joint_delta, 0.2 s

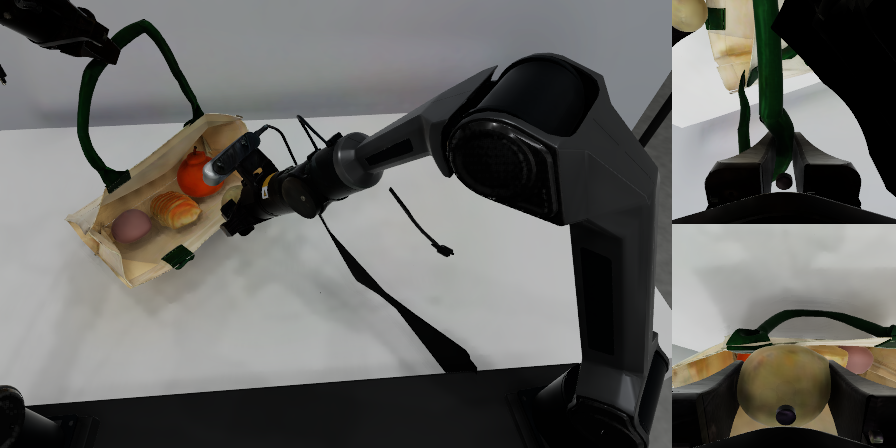R joints 44 121 -67 2 -4 -4, 342 93 143, 51 54 -67, -76 65 -5, 56. L joints -3 88 -84 -19 56 33, 406 237 370, 56 -30 -77, 47 88 0, 14. Camera -119 -32 623, 65 -3 -76, -6 -100 0

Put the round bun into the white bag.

R577504450541537464459 L500500500500500500486
